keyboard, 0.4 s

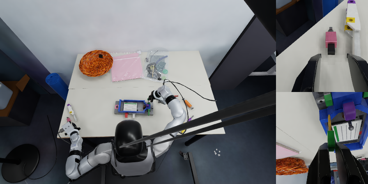R 65 916 461, -51 85 12, -29 -4 -96, 7. L -489 988 294, -57 42 71, 78 0 63, 30. Camera 1046, -1 87 49, 100 2 0

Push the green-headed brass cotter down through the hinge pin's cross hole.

R> d4 f9 l1 x7
